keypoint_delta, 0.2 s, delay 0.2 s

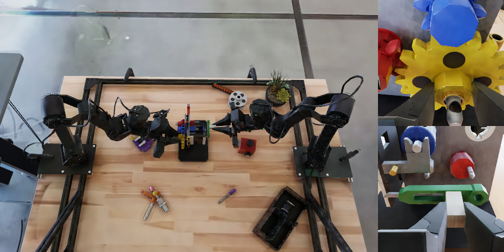R 99 939 415, -96 28 1, 2 1 100, 12. L -44 956 377, 92 38 -8, -2 -16 -99, 26. Camera 1030, 0 91 41, 100 0 0

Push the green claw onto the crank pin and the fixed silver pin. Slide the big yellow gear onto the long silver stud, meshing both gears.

R493505502500498512500498489 L500500500500504526499496474
